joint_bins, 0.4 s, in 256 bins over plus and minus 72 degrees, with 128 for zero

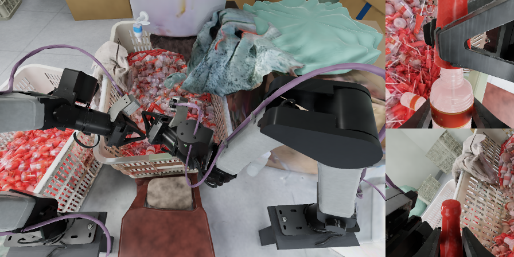R joints 67 119 45 72 25 48, 257 107 489, 74 67 -4, 44 -53 -73, 18. L joints -16 77 33 -18 44 27, 227 137 446, 13 -76 -64, -85 -42 33, 29. Camera -77 13 912, 56 -5 -82, -4 -100 3

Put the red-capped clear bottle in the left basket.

129 130 129 129 129 129 0 128 128 129 128 128 128 0
